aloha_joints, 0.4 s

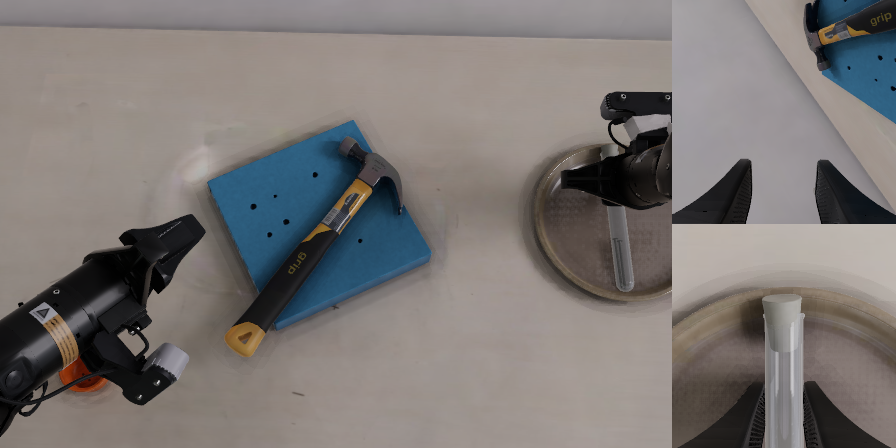R joints -14 128 -91 2 37 -8, 509 -351 28, 36 0 -93, 0 -100 0, 19. L joints -17 81 -39 68 -23 54, 348 119 227, 71 -57 -40, -6 52 -85, 35. Camera 86 -24 886, 39 1 -92, 1 -100 0
[-0.295, 1.406, -0.682, 1.181, -0.408, 0.945, 0.35, -0.243, 2.236, -1.583, 0.043, 0.641, -0.137, 0.19]

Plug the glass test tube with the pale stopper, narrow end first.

[-0.295, 1.406, -0.682, 1.181, -0.408, 0.945, 0.36, -0.243, 2.237, -1.579, 0.041, 0.641, -0.135, 0.42]
